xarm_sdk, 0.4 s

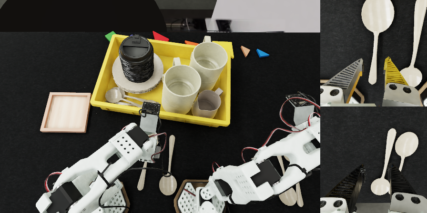R 94 -315 98, 6 -9 -99, 12 -99 9, 21. L 85 13 61, 1 1 -100, -19 -98 -1, 22. Camera -14 -1 559, 42 -3 -91, -1 -100 3
right.set_servo_cartesian([93.9, -315.1, 97.9, 174.7, -2.7, 7.2])
right.set_gripper_position(165)
left.set_servo_cartesian([85.4, 13.4, 61.5, -179.3, -0.3, -10.9])
left.set_gripper_position(169)

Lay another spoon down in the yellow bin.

right.set_servo_cartesian([52.6, -350.0, 57.1, 180.3, -0.7, -3.9])
right.set_gripper_position(166)
left.set_servo_cartesian([85.1, 13.3, 61.3, -179.2, -0.2, -11.0])
left.set_gripper_position(171)
